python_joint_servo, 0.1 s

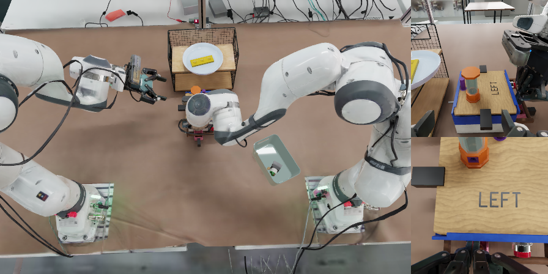R joints 44 29 22 -114 -43 143 97, 291 40 82, 25 1 -97, 2 -100 0, 2. L joints -31 3 8 -142 -94 128 142, 412 164 203, 3 -88 -47, -100 -2 -3, 83. Camera -185 17 1055, 40 -1 -91, -4 -100 -1
right.servo_j([0.769, 0.499, 0.378, -1.994, -0.748, 2.504, 1.685])
right.gripper.move(0.002)
left.servo_j([-0.547, 0.045, 0.132, -2.483, -1.640, 2.226, 2.484])
left.gripper.move(0.083)

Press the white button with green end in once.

right.servo_j([0.794, 0.471, 0.390, -2.033, -0.754, 2.501, 1.734])
